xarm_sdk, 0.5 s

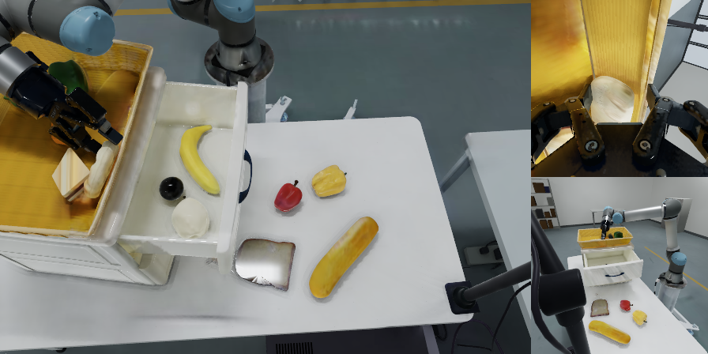R 616 81 380, 3 80 -60, -22 59 77, 67. Camera 832 501 967, -42 -21 -88, -43 90 0
arm.set_servo_cartesian([616.5, 80.8, 380.5, 127.8, 11.5, -173.5])
arm.set_gripper_position(654)

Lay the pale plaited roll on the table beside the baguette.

arm.set_servo_cartesian([615.7, 81.5, 373.4, 127.8, 11.7, -173.5])
arm.set_gripper_position(238)
